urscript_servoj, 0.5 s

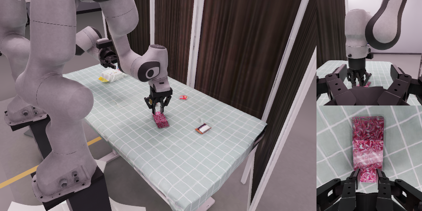R joints 22 18 -10 -144 9 161 71, 455 -164 29, 0 0 -100, -92 38 0, 29. L joints 7 12 0 -147 -84 88 114, 395 47 220, 3 -100 -1, -100 -3 1, 76. Camera -114 -869 679, 52 64 -56, 78 -63 0
servoj([0.3828, 0.3100, -0.1703, -2.5071, 0.1629, 2.8096, 1.2432]) # right
rq_move(167) # right
servoj([0.1229, 0.2073, 0.0086, -2.5733, -1.4733, 1.5395, 1.9916]) # left
rq_move(26) # left

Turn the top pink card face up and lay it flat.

servoj([0.3807, 0.3479, -0.1575, -2.4849, 0.1736, 2.8211, 1.2441]) # right
rq_move(50) # right
rq_move(27) # left
